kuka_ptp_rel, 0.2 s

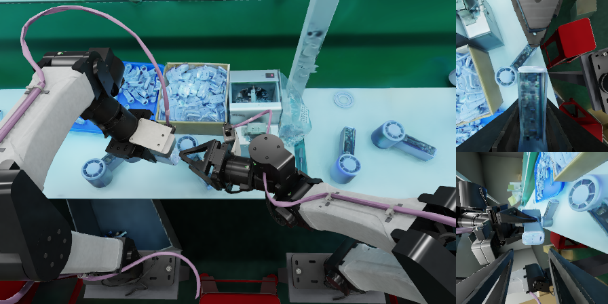R joints 45 80 22 44 -28 84, 205 90 167, 27 94 -22, -7 -20 -98, 51. L joints 1 89 69 -78 21 110, 233 174 145, -13 -36 -92, -96 29 2, 29. Camera -5 -1 704, 39 2 -92, 2 -100 -2

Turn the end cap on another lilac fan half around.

R: PTP_REL {A1 -0.07, A2 -0.01, A3 -0.13, A4 0.10, A5 -0.09, A6 -0.03}
R: GRIP(49.7)
L: PTP_REL {A1 0.13, A2 0.13, A3 0.14, A4 -0.20, A5 0.18, A6 0.25}
L: GRIP(0.0)
